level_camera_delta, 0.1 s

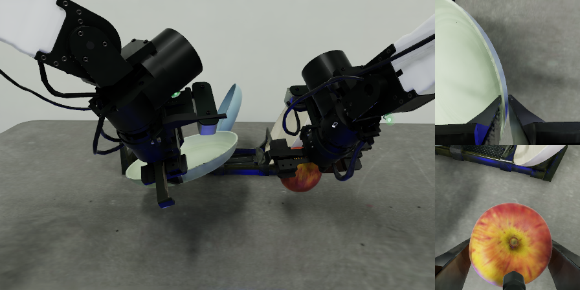R 141 259 566, -16 72 68, 97 0 23, 67. L -60 233 488, 23 80 56, 18 53 -83, 6. Camera 345, 0 35 94, 100 0 0

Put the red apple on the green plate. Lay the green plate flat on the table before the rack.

R500500500500500500489 L501527488502502516494
